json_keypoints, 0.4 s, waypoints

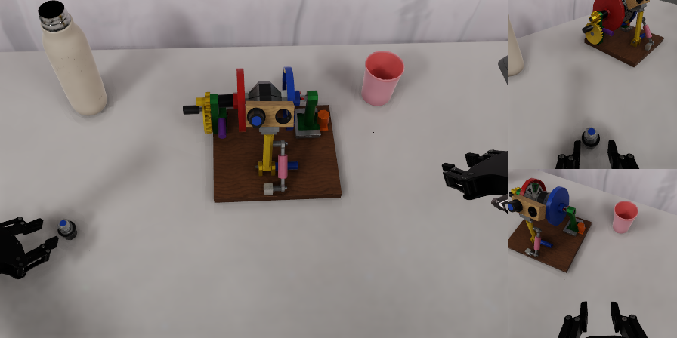R 500 -233 201, 62 26 -74, 38 -92 0, 27. L 509 324 51, 57 -65 -50, -75 -66 0, 32. Camera 172 42 774, 51 -3 -86, -6 -100 0
{"right": {"points": [425.2, -264.4, 289.7, 490.8, -211.5, 201.1, 508.9, -255.0, 201.0]}, "left": {"points": [440.7, 402.6, 110.5, 489.8, 306.9, 51.1, 529.2, 341.6, 50.9]}}

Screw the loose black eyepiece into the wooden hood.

{"right": {"points": [425.3, -264.5, 289.6, 490.7, -211.1, 200.9, 509.2, -255.6, 200.9]}, "left": {"points": [459.9, 385.8, 94.2, 506.4, 288.7, 34.6, 548.0, 324.0, 34.4]}}
